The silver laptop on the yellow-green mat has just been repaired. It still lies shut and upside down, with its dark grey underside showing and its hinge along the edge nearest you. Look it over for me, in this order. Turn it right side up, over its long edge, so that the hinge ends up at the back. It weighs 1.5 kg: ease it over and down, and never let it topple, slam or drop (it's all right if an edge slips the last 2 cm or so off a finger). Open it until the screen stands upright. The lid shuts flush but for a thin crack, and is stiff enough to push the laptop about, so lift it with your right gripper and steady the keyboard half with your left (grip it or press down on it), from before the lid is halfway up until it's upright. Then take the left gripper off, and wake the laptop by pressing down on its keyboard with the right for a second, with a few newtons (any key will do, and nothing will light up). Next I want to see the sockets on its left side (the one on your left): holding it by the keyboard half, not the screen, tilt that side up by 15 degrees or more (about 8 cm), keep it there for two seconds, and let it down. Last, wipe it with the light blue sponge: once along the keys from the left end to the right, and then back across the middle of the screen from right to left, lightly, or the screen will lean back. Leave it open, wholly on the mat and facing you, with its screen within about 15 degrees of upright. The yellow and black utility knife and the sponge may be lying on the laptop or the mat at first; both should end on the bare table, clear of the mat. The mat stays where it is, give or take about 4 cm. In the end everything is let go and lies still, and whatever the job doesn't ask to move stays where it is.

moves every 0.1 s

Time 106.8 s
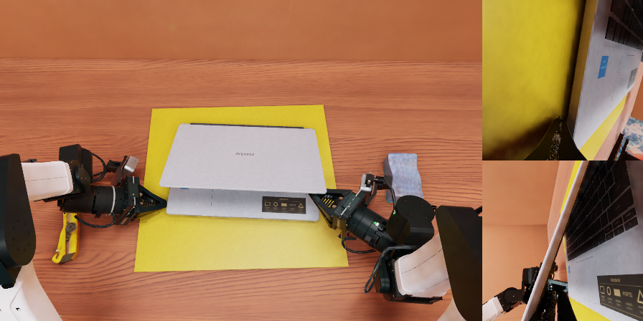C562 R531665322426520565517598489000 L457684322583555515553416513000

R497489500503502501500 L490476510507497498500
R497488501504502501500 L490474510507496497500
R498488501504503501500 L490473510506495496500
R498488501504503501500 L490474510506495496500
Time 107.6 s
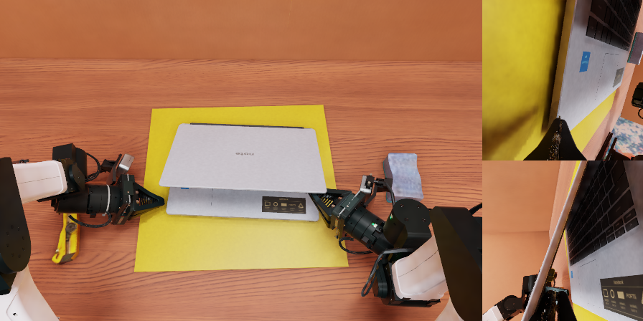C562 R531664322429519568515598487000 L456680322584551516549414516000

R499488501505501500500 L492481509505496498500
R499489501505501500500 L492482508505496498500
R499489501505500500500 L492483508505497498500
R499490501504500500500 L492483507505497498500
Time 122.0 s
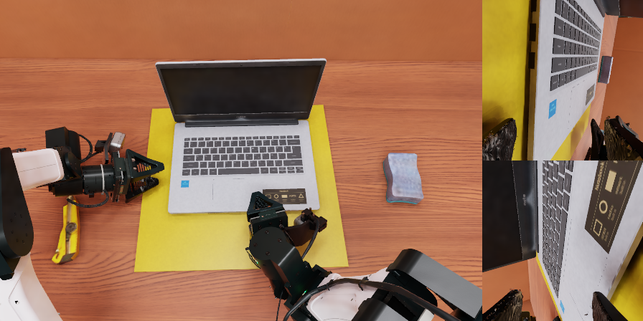C562 R504671317476541588508591459044 L454675336589538526536407512064

R507512498505511503500 L501502499
R508513506503508501500 L501502499
R506510510502505501500 L501502499
R503500517503504502500
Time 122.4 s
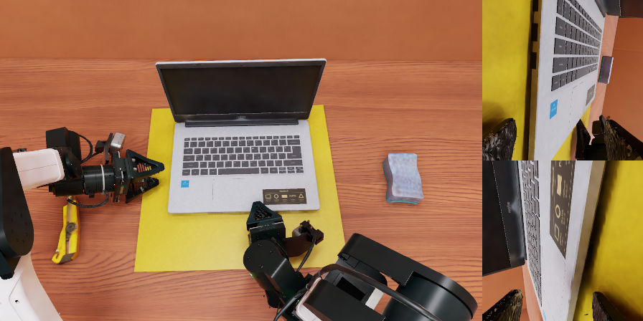C562 R505679316480541589507591459044 L454675336589538526536407512064

R501494523504503503500
R498489528504502503500 L501501499
R498489529503500502500 L501502499
R497488527503499501500 L501502499
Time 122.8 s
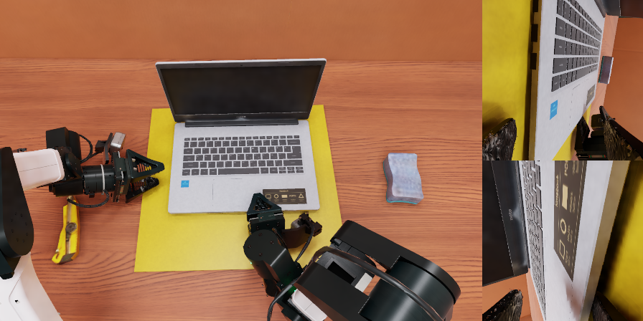C562 R505679321481540590505592460044 L454676336589538526536407512064

R496487526503499501500 L501502499
R497484525504500502493 L501501499
R497481522504500503493 L501501499
R499474518506501504480 L501501499
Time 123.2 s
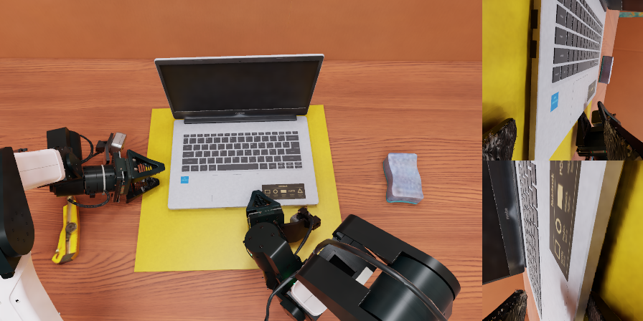C562 R505680323480542589507591458034 L455676336589538526536407512064

R499467517508503505483 L501502499
R499457517510504507478
R500447517513505509485
R499440518514506510485 L501501500
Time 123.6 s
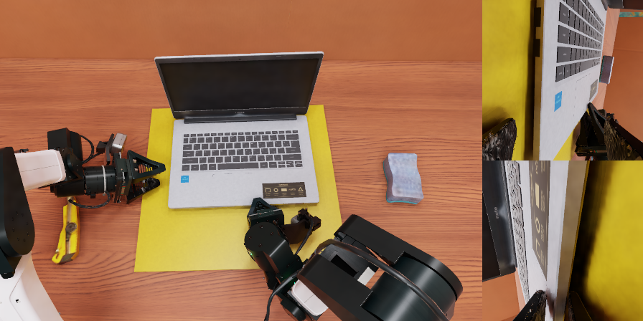C562 R506681322480545587509589456013 L455676336589538526536407512064

R499435518514506510487
R500436518514506510488 L504502500
R501438518514506510488 L507502501
R501441519514506510490 L514502500
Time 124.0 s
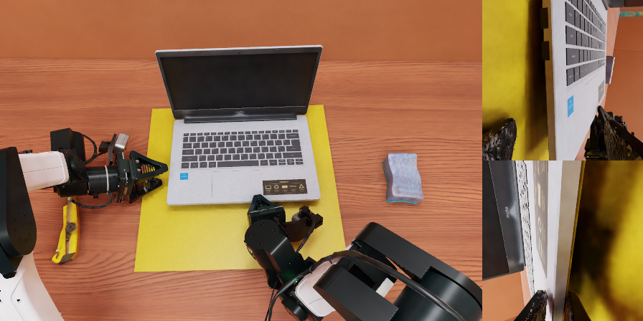C562 R506677322480544587507590456012 L457677336589537526536407510064

R501443518514506509490 L518501500
R501445518514506509490 L521499500497500500495
R501445518514506509490 L522500499496499501495
R501445519514506509490 L518499500497499503487
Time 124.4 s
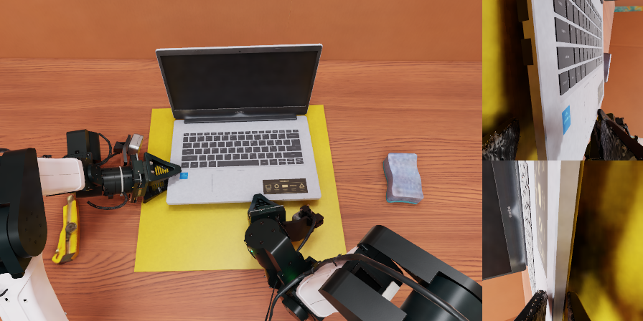C562 R506676322480544587507590456012 L464678336591534525533406509057

R501445519514506509490 L512496500497498503489
R501445519514506509490 L503492503499498503477
R500444519515506509490 L497487505502498503481
R500446519514506509490 L494483506504498503473
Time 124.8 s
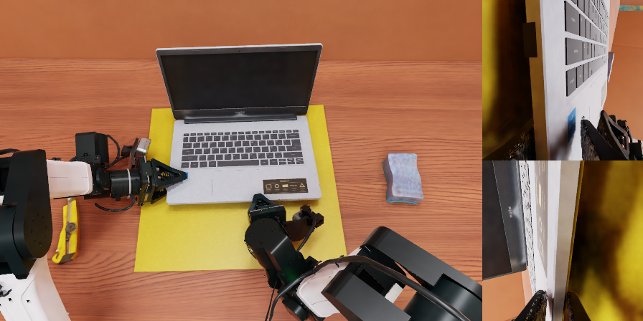C562 R506676322480545587507589456012 L467679335590536523534407513026

R501447519514506509490 L492479507506499502481
R501452518514505508514 L492473508508499501485
R500458518513505508500 L494467509511501500485
R500465517512505506519 L495460510514502499480
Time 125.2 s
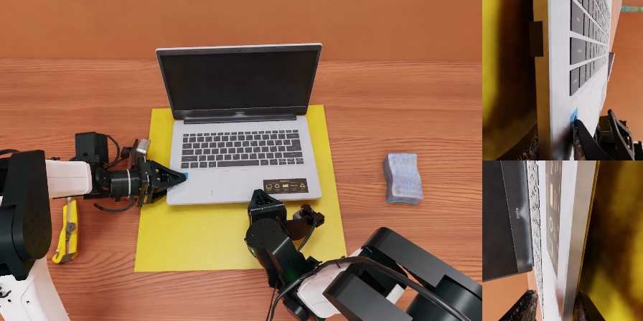C562 R506674323480542589505591458027 L467679334590537523534407516021

R501478513508504504508 L496453512517503497480
R503485508507504503514 L498449512518503496480
R504490503505504502510 L499446512519503495490
R506491493504504501508 L500446511517503495490
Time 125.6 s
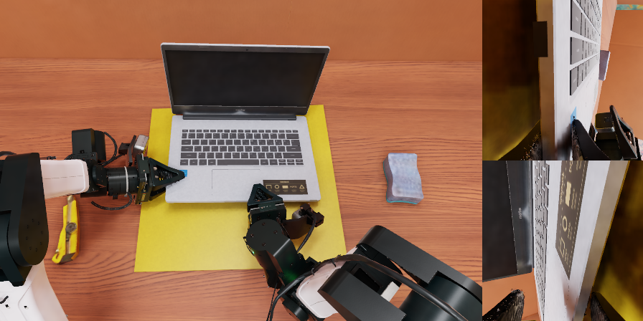C562 R505673323480539590504592461043 L466675335591535523533406512018

R507491485503503501500 L501448510516503495490
R507479484503503502500 L502448509515503496490
R506465487504503504500 L502448508514502497490
R512452496504501506500 L503444508515502497490
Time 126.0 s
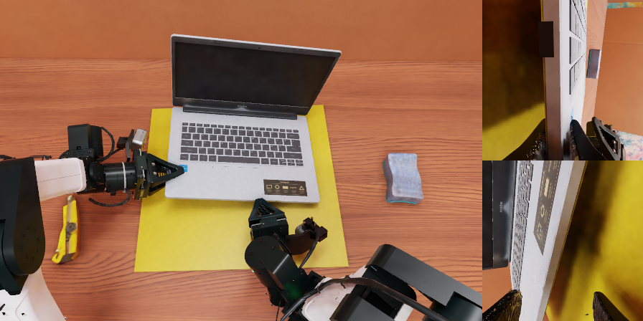C562 R507673315481543588508590458045 L467670335592532524532405506015

R519451502503498505500 L504441507515502497490
R529461507500494503496 L505444506513502498490
R535470512499490501500 L505448504512501498487
R531478510499487499500 L504453504510501498488
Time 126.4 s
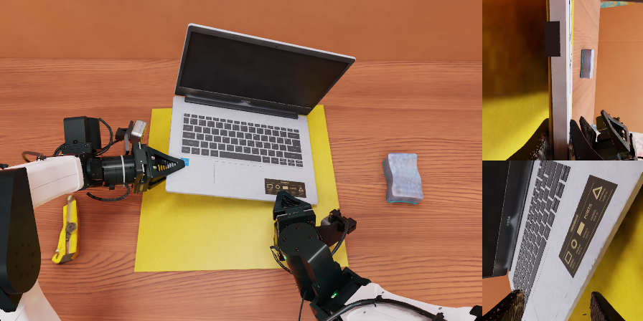C562 R519665316480547586508588454042 L468664336591532525532405502013

R527483509498484498495 L503457503509501498488
R527485508498482498495 L503459504509501499490
R530485509498481498500 L504461503508500499490
R518483506501482499500 L503462504508500499490
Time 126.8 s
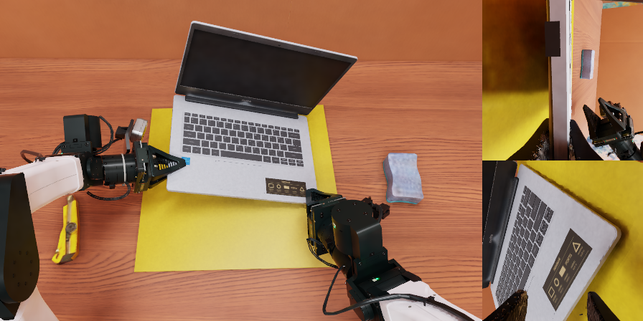C562 R532667318475557578515582445037 L469662335591534525534406503013

R516480508502481499500 L503467503506500499490
R520476512503481499500 L503471503505500500490
R527471518505482499500 L503474503504499501490
R517467518508483499500 L503475503504499501490
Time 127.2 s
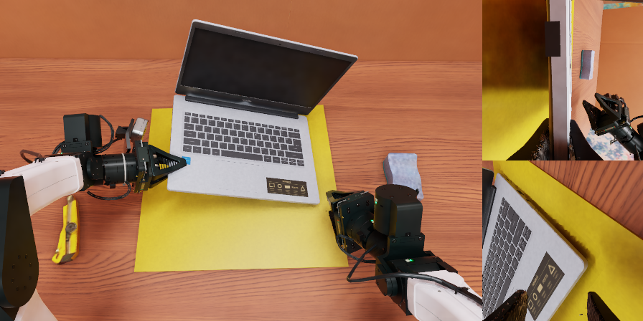C562 R543669318467565568523576439037 L469661335590534526534406504013

R514470516508483499493 L503477503504499501490
R514476514507485498493 L502479503504499501490
R516477514507487498500 L502480503504499502490
R514476514508488498500 L502481503503499502490
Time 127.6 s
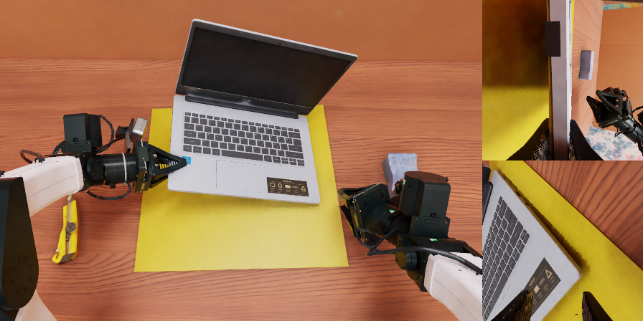C562 R548668319460568561530573438031 L470661335590534526534406505013

R513476515509490498500 L502481503503499502490
R511477514509492499500 L502481503503499502490
R510478513509493499500 L502481503503499502490
R510479512508494499500 L502481503503499502490
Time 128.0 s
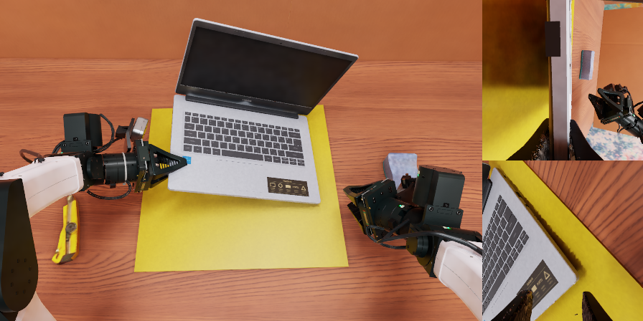C562 R551668320457569558534572440031 L470660335590535526535407505013

R511479513508495498500 L502483503503499502490
R512479514508495498500 L500487504503500500490
R511478513508496499500 L499490504504500499490
R509479512509497499500 L498491504504500499490
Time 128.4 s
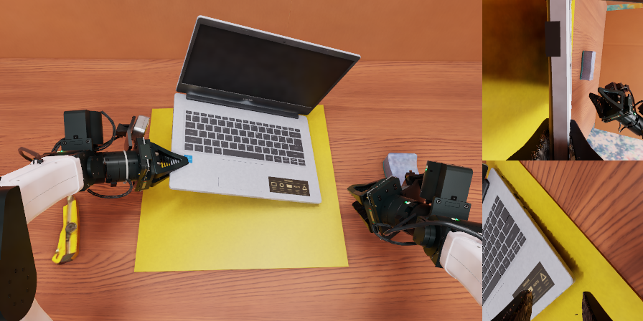C562 R553667320456570556536571440031 L471659335589537526537407506013

R506479511509498499500 L498491504504500499490
R506480511508499499500 L498491504504500499490
R506480511508499500500 L499492503504501499490
R506480511508499500500 L500492503504501499490
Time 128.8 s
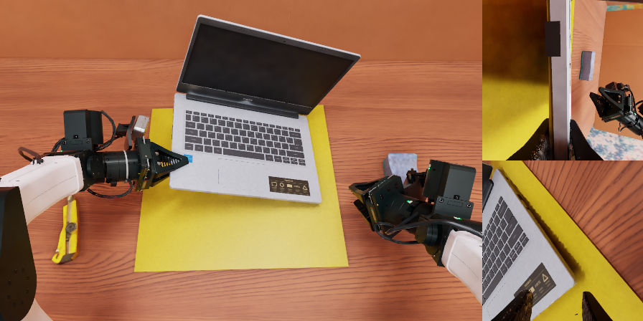C562 R553666321455569557537573442031 L471659335589537526537407506013

R504482509507499500500 L500493503504501499490
R502487506505499500500 L501493502503501499490
R501490504504500500500 L501495502
R501493502 L500496501
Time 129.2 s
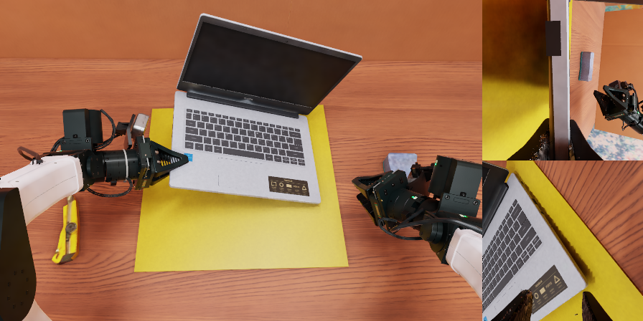C562 R554663323455566560538575446031 L471658335589537527537407505013

R500496501 L500496501
L500496501
L500497500
L500498500
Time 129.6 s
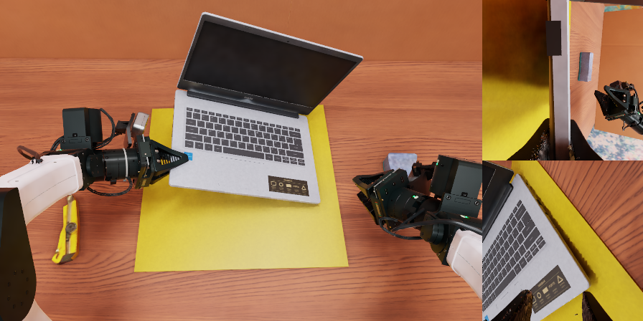C562 R554662323455565561538576447031 L471657336589536527537407504013

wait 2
L500500499
L500502499
L499507498
L498512497499501498490
L496520495497501498490
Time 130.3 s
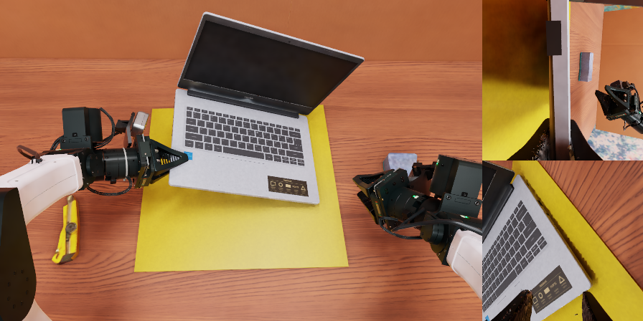C562 R554662323455565561537576446031 L471657336589536527537407503012

L495528494496501497490
L493536492494501496490
L493541490491501496490
L493544489490500497490
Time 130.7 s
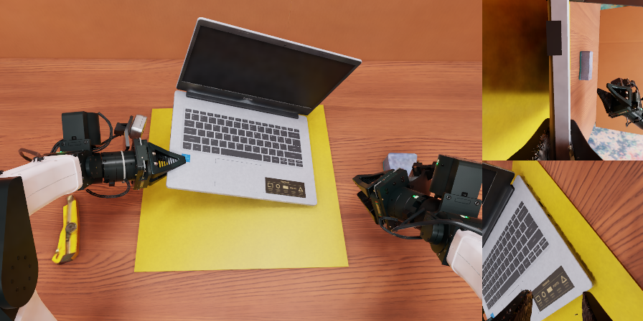C562 R554662323455565561537576446031 L469661336591533526534406500012

L494547488489500498490
L495549487488499499490
L496552487487499501490
R502502499500499498500 L497553486486499502490
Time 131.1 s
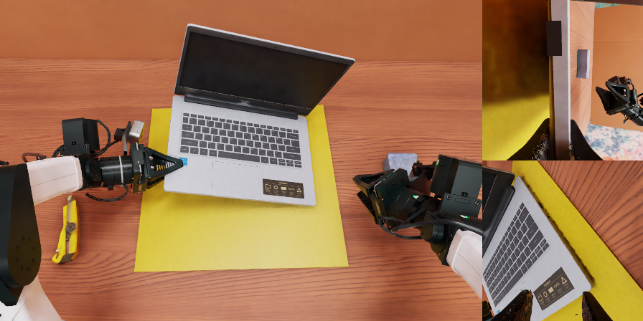C562 R554662323455565561537576446031 L467665336593528525528404500012

R503502500 L497556486485498504490
R506502500502498493500 L497557485484498506490
R510503501503497490500 L498559485483497508490
R516503502504495484504 L498560485483497510514
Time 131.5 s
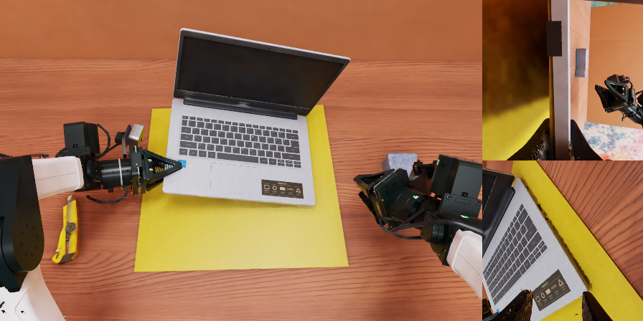C562 R555663323457567561542575448031 L466668336594525524526403501014

R521504503505493479500 L497561484482496512506
R524502506507492476516 L496560484482496514517
R527499509509491474515 L499545483484498511510
R527499509509491473528 L497537483486499509514
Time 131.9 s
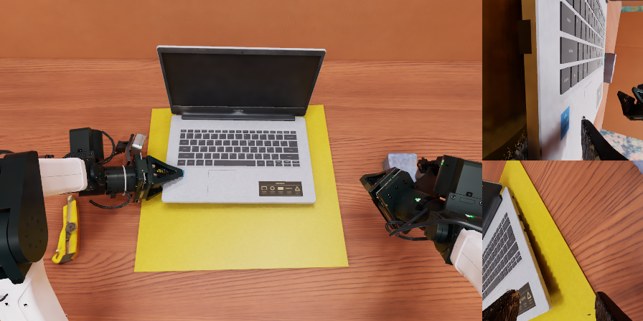C562 R561664323467571562560567455053 L465678336589539524538408511034

R528500508509491472521 L494534484487500509508
R528499509509491472526 L490533485488500509500
R529499509509491472517 L485534485489500510500
R528500507508491472516 L481536483488499510500
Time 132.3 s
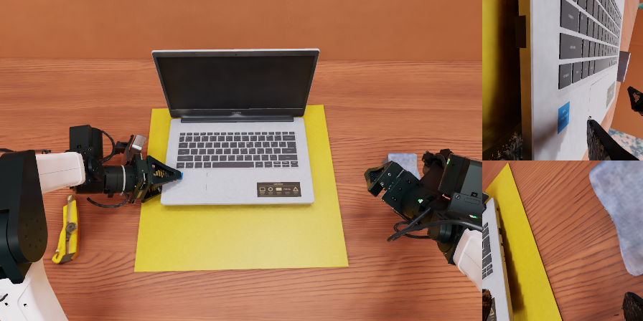C562 R568664325479573565578553466087 L462679335586547522545411514040

R528502505507491472508 L478537482487499510500
R527505503506491472505 L478533481487499510500
R527508500505491472500 L480528482488500510500
R526510499504491472500 L481516485489500509500
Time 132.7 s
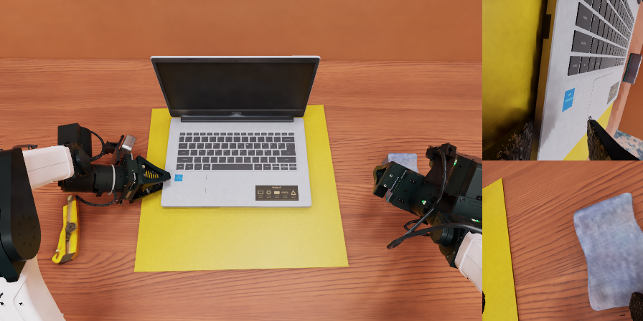C562 R575663328492570571592533478093 L456679335583552520549415517040

R526510499504491472500 L481506488491500510500
R523513499502492475500 L482498490494498510500
R521518499500493478500 L482492492497497510500
R515520498498495484500 L485503490494497510500
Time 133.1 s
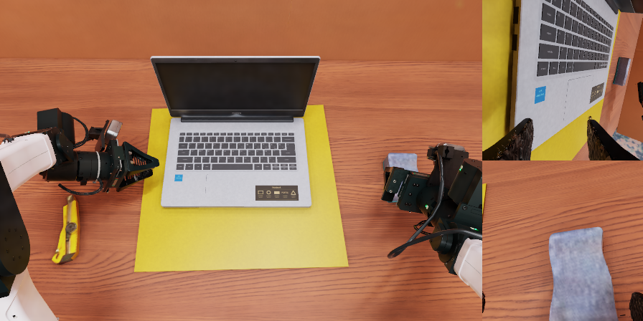C562 R582663330503564577599511487093 L452667337582552525550415513040

R512524498496497488500 L486509485492492509500
R510525500497497490500 L487513481489487508500
R508525501496499493500 L486518472485480507500
R505526498495499496500 L486526466481474505500
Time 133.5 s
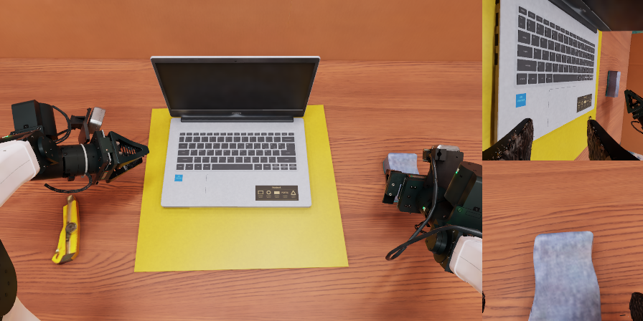C562 R584667332506563578599502490093 L449657338577550539552415507040

R503520497495500498500 L486535462476470504494
R502516496495500498500 L485539461474467503494
R502513495496500499500 L487543469474474502500
R502513496496500499500 L486545471475474502500
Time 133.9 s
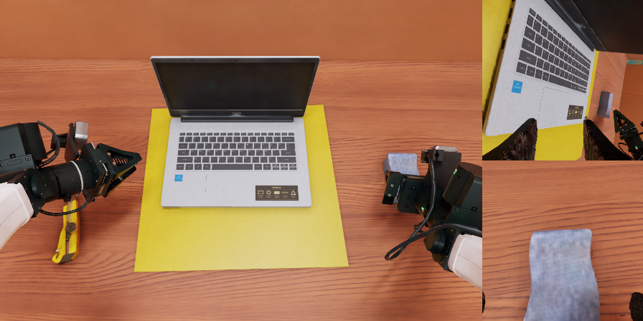C562 R585668332507563577600501490093 L448653332568551553548415521035

R501513496496500499500 L485547473477475503500
R501513496496500499500 L485545471477474503500
R501510496497500499500 L485544477479479503500
R501506497 L486546479479480503500
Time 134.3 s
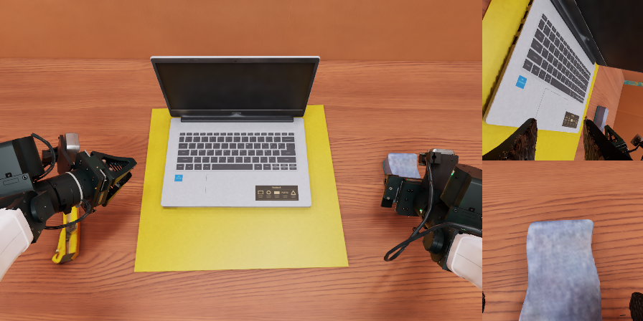C562 R585671331507565575600501490093 L446652329560552560543415531035

R501503499 L486547479480481503500
L486546477481480503500
L487545479482481504500
L487546479481482504495
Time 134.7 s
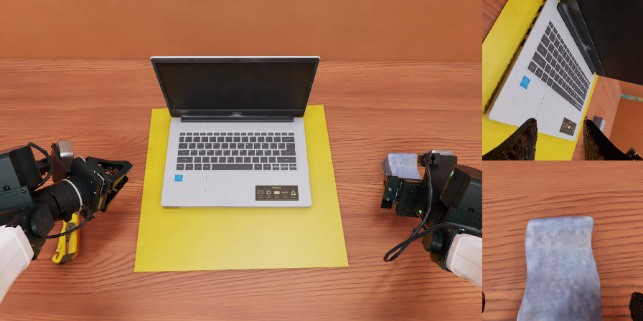C562 R585672331507566575600500491093 L445651326554553565539415536034

L487546480481482503495
L488547482482485503500
L489547483482487503500
L490548484482490504500
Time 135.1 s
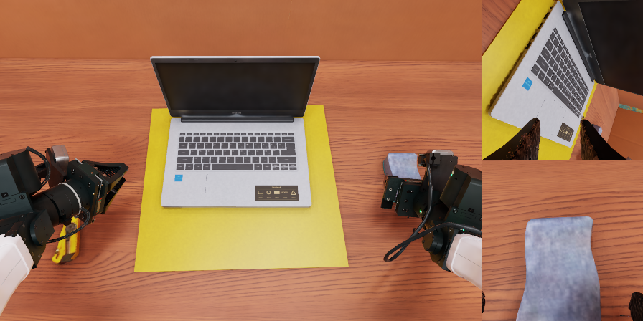C562 R585672331507566575600500490093 L443651326550554568536416540031

L491548484483491504500
L492547484483491504500
L492547484483491504500
L492542487485492504500
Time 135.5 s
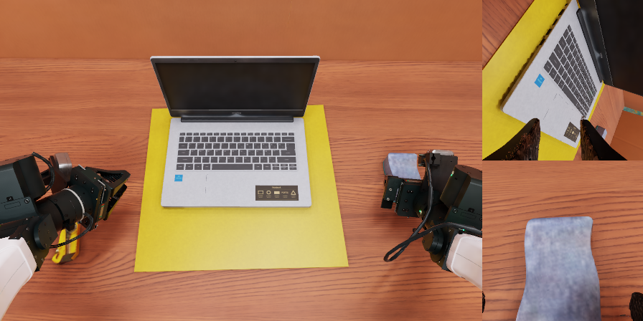C562 R585672331507566575600500490093 L443656323548558565535419547031

L491532492489493504500
L492520496493495504500
L493511498496496504500
L495506500498498503500
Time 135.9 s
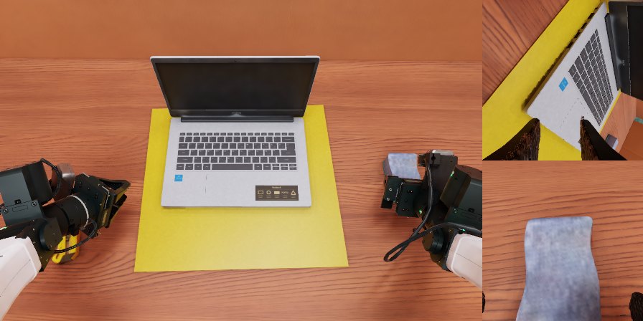C562 R585672331507566575600500490093 L442662322544565563535424554031

L497503499
L499502499
hold
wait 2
R500502502
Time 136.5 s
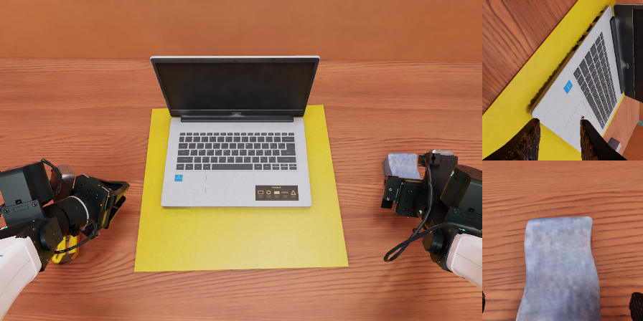C562 R585672331507565575600500490093 L441663322542566562536425555031

R500505504
R501511509
R501515513
R501517517
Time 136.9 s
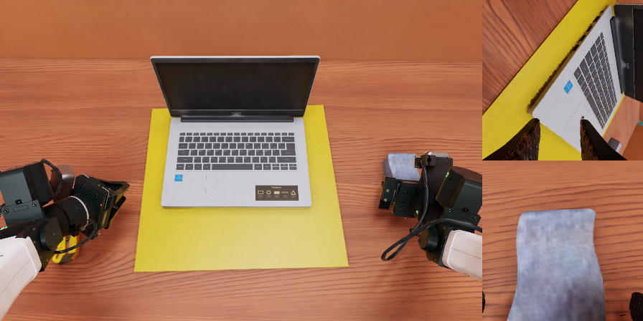C562 R585677332507567574600500490093 L441663321542566562536425555031

R502515521
R502509522
R501506520
R499500515502500500494
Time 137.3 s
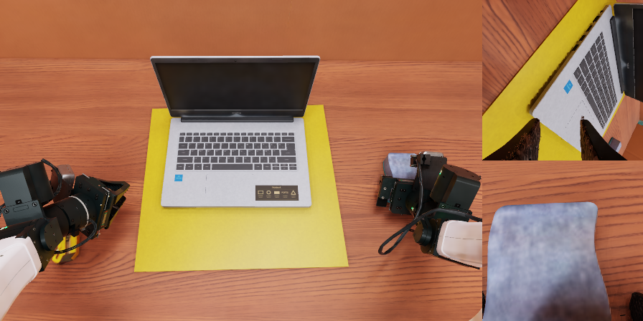C562 R587683336508567574599500490092 L441663321542566562536425555031

R498497512502500500494
R497494511502500500479
R497494511502500500482
R497494510502500500473
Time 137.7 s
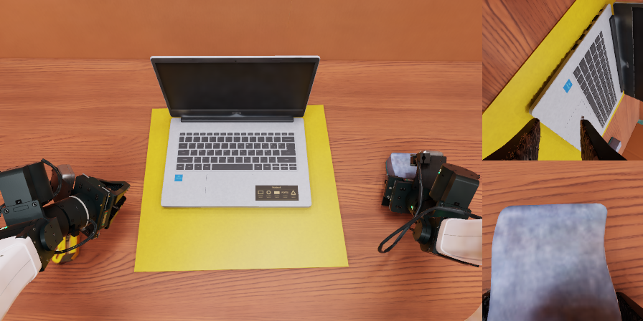C562 R587684336508567574599500489066 L441663321543566562536424555031

R496495509502499500481
R496494509502499500482
R496494509502499500489
R497492507502500500490
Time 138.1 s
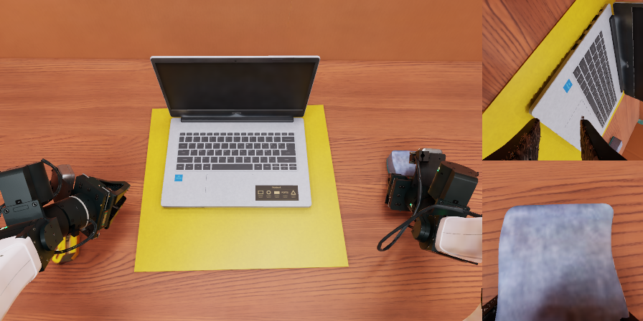C562 R587683338508566574599500490054 L441663321543566562536424555031

R499491504501500500490
R500484502
R500476502
R501469505503500499490
